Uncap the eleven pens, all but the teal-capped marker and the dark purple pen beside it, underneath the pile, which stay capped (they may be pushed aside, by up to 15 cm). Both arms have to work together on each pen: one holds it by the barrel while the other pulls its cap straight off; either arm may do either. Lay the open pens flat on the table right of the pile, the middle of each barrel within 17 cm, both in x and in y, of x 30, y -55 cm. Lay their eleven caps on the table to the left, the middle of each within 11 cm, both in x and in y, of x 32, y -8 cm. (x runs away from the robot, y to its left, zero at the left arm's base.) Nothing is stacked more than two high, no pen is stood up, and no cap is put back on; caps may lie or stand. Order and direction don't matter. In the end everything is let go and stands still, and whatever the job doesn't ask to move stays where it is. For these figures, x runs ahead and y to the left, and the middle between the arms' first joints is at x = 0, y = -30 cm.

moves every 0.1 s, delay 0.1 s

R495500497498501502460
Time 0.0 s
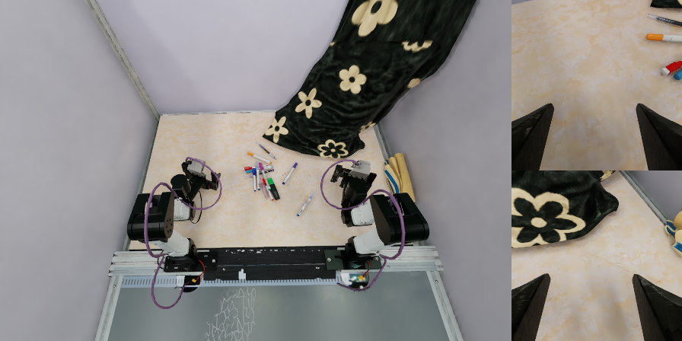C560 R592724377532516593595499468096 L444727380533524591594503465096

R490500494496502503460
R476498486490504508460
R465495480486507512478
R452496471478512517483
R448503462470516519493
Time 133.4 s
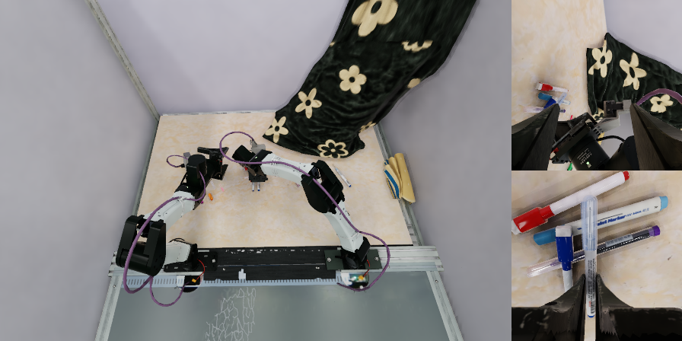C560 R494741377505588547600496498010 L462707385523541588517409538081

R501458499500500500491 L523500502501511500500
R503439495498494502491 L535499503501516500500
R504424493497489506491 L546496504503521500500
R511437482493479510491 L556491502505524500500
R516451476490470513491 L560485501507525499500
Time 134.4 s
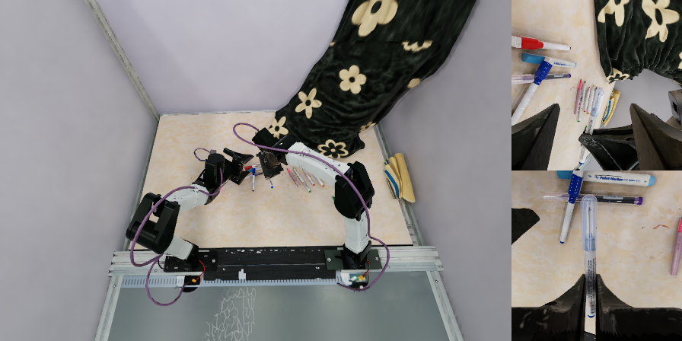C560 R503720366476593527592514536010 L488714380551544573528410534081

R503480473491462520491 L523490488505500500500
R502482476493469517491 L519493487504499499500
R503485478494476514491 L517495486503498499500
R501487483495483510491 L512495488502497499480
R500489486497489508491 L509493492503497499480
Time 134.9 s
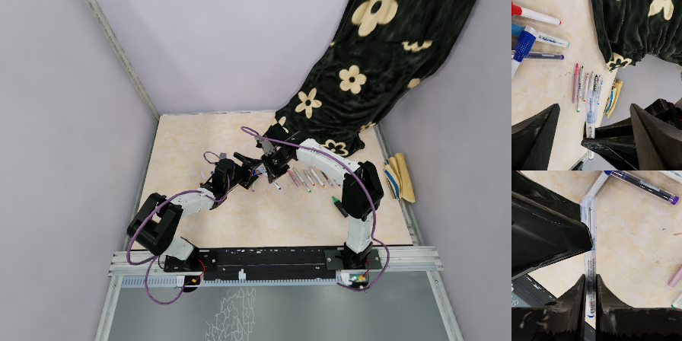C560 R505717360456590506573531561010 L497715374554543572530410531079

R500489489498492507491 L505491497503497499486
R500489492498495506491 L501490500503497499500
R500489493498495506491 L500490500503498499500
R500489494498496506491 L501490500503498499500
R500489494499496506491 L501490499503499499500
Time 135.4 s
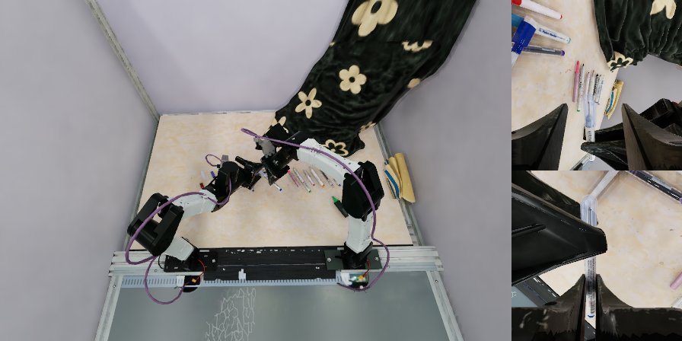C560 R505716358455589502569533564010 L499715373553543573530410532062

R500489495499497506491 L501490499503499499500
R500489495499497506491 L502490499503499499500
R500489495499497506491 L502490499503499499500
R500489495499497506491 L502490499503500499500
R500489495499497505491 L502490499503500499500
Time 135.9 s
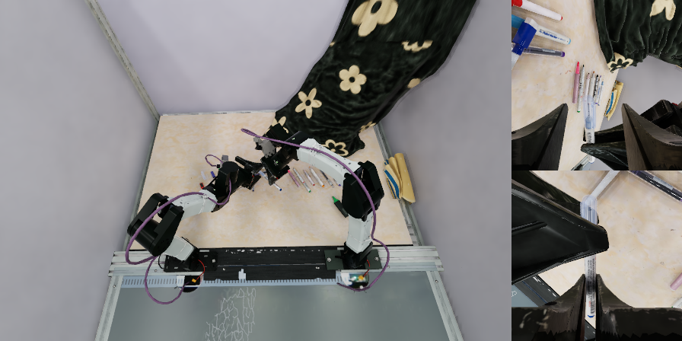C560 R505716358455589502569534564010 L498715373552543573530410532062

R500489495499497506491 L502490498503500498500
R500490495499497505491 L502490498503500498500
R500492495499497504491 L502490498
R500493496499497504491 L502490499
R500494496499498504491 L502490499
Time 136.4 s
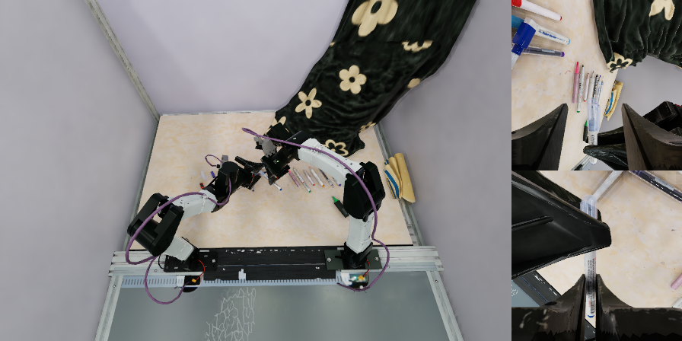C560 R505715358453588502568535565010 L498715373553543574530410531062

R500494496499498504491 L502490498
R500493496499498504491 L502490498
R499493496499498504491 L502490498
R499492497499498504491 L502490498
R499492497499498504491 L502490498
R499492497499498504491 L502491498
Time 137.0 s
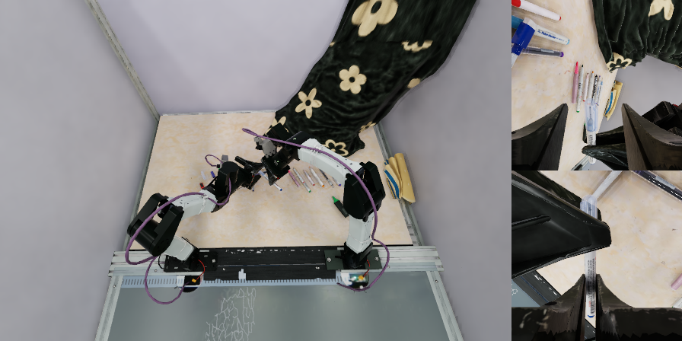C560 R505716358453588502568535565010 L498714373553542574529409531062

R499492497499498504491 L501494499
R499492497499498504491 L500498500
R500493497499498503491
R500494498
R500497498
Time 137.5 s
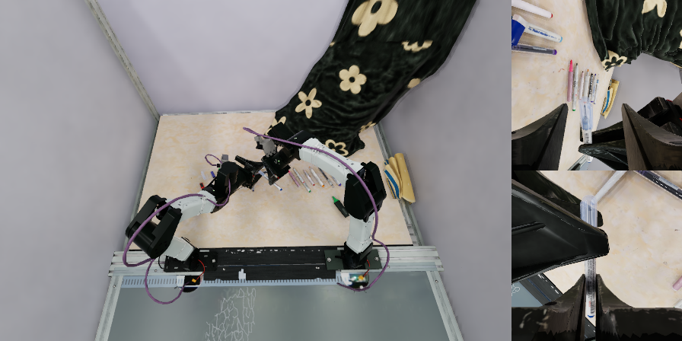C560 R505714357451587500566537565010 L499712373553540574528409529062

hold
hold
hold
R500501501 L500503501499500501475
R501503501500501499491 L501504502499500501475
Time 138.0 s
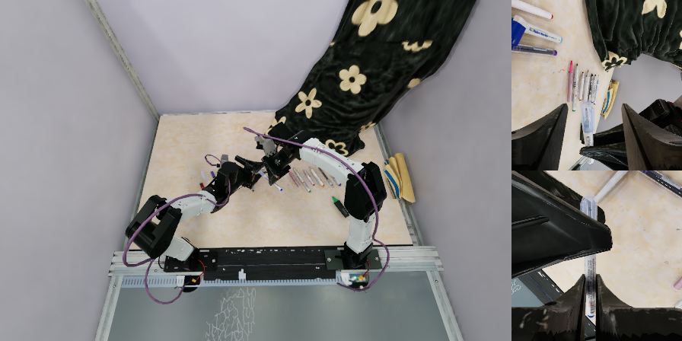C560 R505714357451587500566537565010 L499712373553540575528409529058

R501503501 L501504502499500501482
R500503501 L501504502
R500503501 L501504502499500500463
R500503501 L501504502499500500463
R501503501 L501503502500500500477
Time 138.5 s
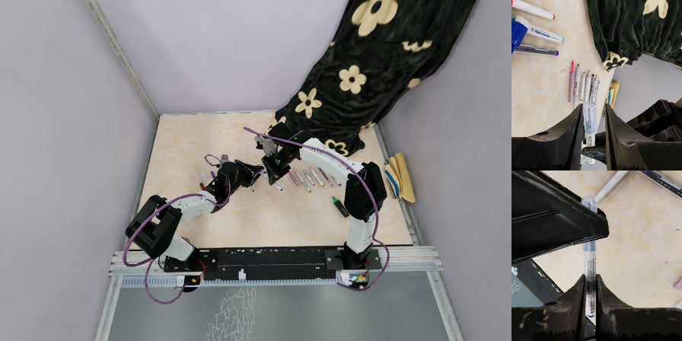C560 R506714357451587500566537565010 L499713373553541574529409530018

R500504500 L502497503501500499489
R500504500 L502497503501500499489
R500504500 L502497503501500499489
R500504500 L502497503
R500504500 L502497503
R504504497 L497497508
R507504493 L492497512
R514503486 L484496519
R521500480 L478493526
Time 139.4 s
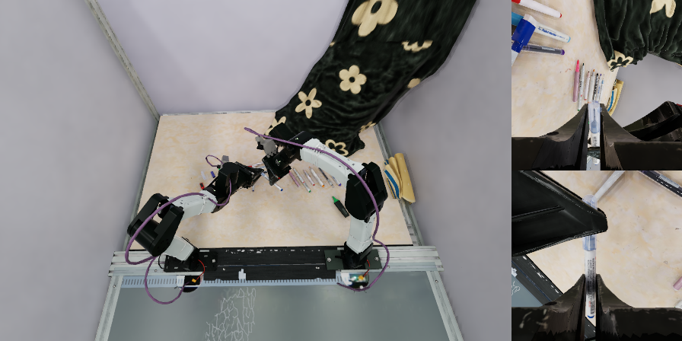C560 R506715357450587501566537565010 L499715372554543573530410530012

R527498474 L470492534502498499490
R534499467497499496491 L463493542502495500490
R547504459494500492491 L452498548500491507490
R548506463496502493491 L458498538499496512490
R556511476503506492491 L474502516495504522490
